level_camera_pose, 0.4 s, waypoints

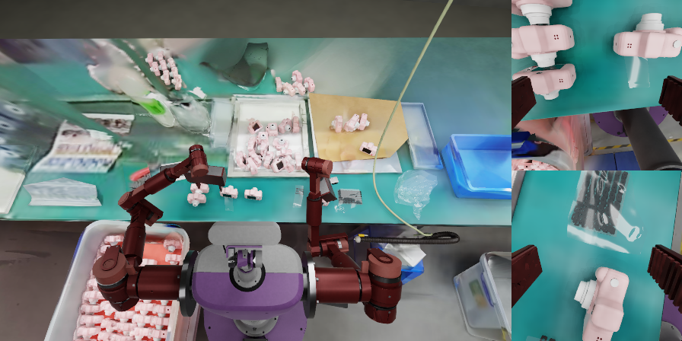R 316 1190 550, 49 87 4, 18 -6 -98, 80. L -224 1153 554, 1 100 0, 99 -1 -14, 92. Camera 1284, -2 88 48, 100 2 0
R579797388549587504518494402080 L444788388501600500599499486092

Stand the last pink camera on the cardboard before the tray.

R608794394513596524572507431080
